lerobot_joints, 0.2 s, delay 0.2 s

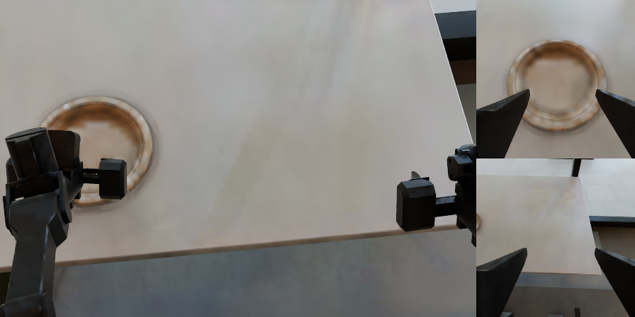R joints 1 71 74 -44 0 -1, 359 -242 285, 76 2 -65, 4 -100 0, 86. L joints 9 113 79 -14 11 14, 515 302 96, 67 -8 -74, -14 -99 -2, 86. Camera 66 73 1021, 42 -4 -90, -10 -100 0
{"right_j1.pos": 0.8, "right_j2.pos": 71.1, "right_j3.pos": 74.1, "right_j4.pos": -43.5, "right_j5.pos": -0.5, "right_j6.pos": -0.9, "right_grip.pos": 100, "left_j1.pos": 9.2, "left_j2.pos": 113.1, "left_j3.pos": 79.0, "left_j4.pos": -14.3, "left_j5.pos": 11.1, "left_j6.pos": 13.8, "left_grip.pos": 100}

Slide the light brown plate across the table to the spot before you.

{"right_j1.pos": 0.8, "right_j2.pos": 71.1, "right_j3.pos": 74.1, "right_j4.pos": -43.5, "right_j5.pos": -0.5, "right_j6.pos": -0.9, "right_grip.pos": 100, "left_j1.pos": 10.3, "left_j2.pos": 117.9, "left_j3.pos": 79.3, "left_j4.pos": -10.2, "left_j5.pos": 12.9, "left_j6.pos": 15.4, "left_grip.pos": 100}
